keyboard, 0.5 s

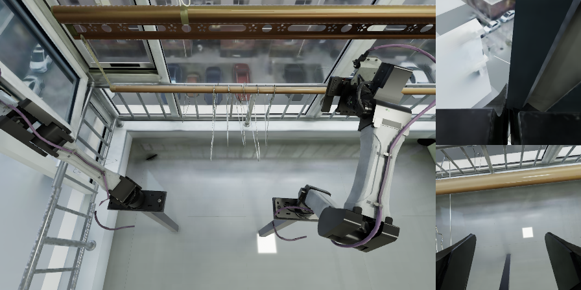R 375 558 439, 5 58 81, 100 2 -7, 87. L -842 590 579, -69 12 72, 72 -4 70, 0. Camera 857, 0 89 46, 100 0 0

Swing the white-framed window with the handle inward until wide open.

L> d56 w4 e4
